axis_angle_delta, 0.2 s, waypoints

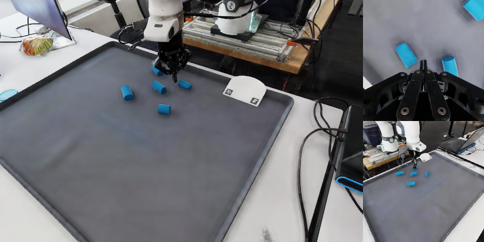R 419 -12 48, -3 -1 -100, 88 -48 -2, 0. Camera 892 379 474, -54 -44 -72, -57 82 -6

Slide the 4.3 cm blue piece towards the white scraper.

position: 0.5 0.2 -1.7; rotation: 0.02 -0.26 -0.97 5.6; gripper: 0.0
